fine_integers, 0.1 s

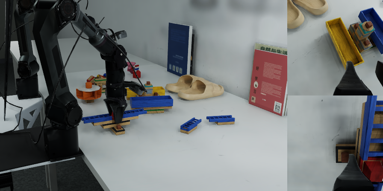R 195 -214 43, 1 -1 -100, -2 -100 1, 40. L 340 51 157, 48 -47 -74, -65 -76 5, 38. Camera -200 -1169 451, 44 84 -30, 89 -46 1
19508,-21394,4337,31314,-337,220,3972,33987,5128,15681,25274,-9047,9429,3819

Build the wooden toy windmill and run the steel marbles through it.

19434,-21381,5152,31312,-409,86,3905,33988,5100,15656,25269,-9019,9428,3805
